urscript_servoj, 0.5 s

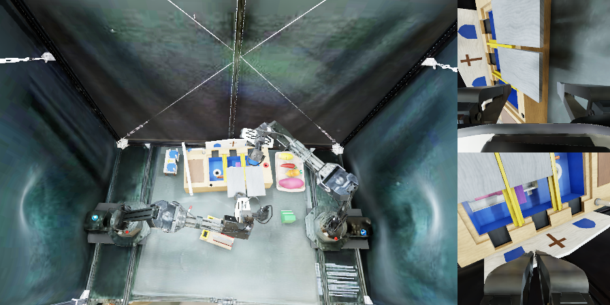R joints -46 17 -16 12 70 -127, 341 -78 207, 10 35 -93, 16 92 36, 0. L joints -6 42 -28 48 90 -17, 106 -36 114, 75 7 -65, -65 -4 -76, 63. Camera -198 29 1249, 43 -2 -90, 2 -100 3
servoj([-0.8046, 0.2951, -0.2802, 0.2158, 1.2206, -2.2179]) # right
rq_move(255) # right
servoj([-0.1063, 0.7295, -0.4822, 0.8338, 1.5644, -0.3053]) # left
rq_move(7) # left

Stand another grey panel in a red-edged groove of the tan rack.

servoj([-0.0764, 0.7260, -0.4456, 0.8492, 1.5224, -0.3306]) # left
rq_move(6) # left
